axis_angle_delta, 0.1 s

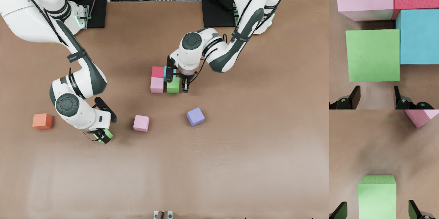R 629 -270 78, 0 0 -100, 73 68 -1, 89. L 383 120 38, 0 0 -100, -99 11 0, 53. Camera 860 28 1034, -33 -1 -94, 0 100 -1

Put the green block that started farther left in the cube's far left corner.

right position: 0.1 0.0 -0.1; gripper: 8.9
left position: 0.0 0.4 0.3; rotation: -0.32 0.23 -0.92 1.1; gripper: 2.6
